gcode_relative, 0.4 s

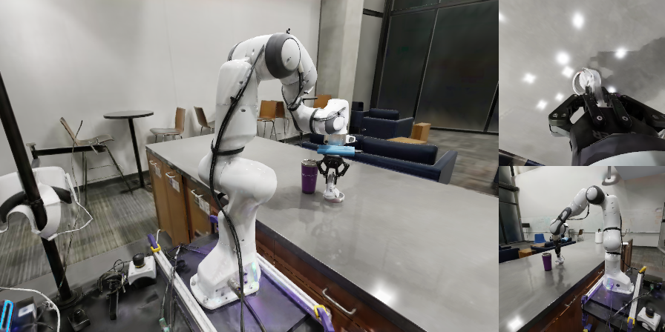R 40 -528 191, -3 1 -100, 85 53 -1, 34. Camera -525 341 618, 75 -56 -34, -60 -80 -2

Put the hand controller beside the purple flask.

G91 G1 X0.2 Y0.1 Z-0.1 A0.0 B0.0 C0.0 S0.3
